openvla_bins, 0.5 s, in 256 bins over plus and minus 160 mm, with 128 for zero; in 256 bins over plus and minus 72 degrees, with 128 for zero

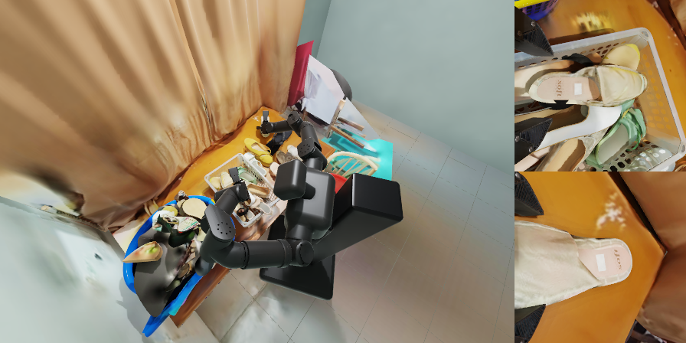R 71 -376 1697, -1 -19 98, 100 0 1, 100. L -130 123 1144, -24 13 96, 92 -28 27, 77. Camera 1259, 0 -52 -85

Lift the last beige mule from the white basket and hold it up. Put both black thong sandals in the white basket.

128 125 101 127 128 128 255 128 128 128 128 128 128 180
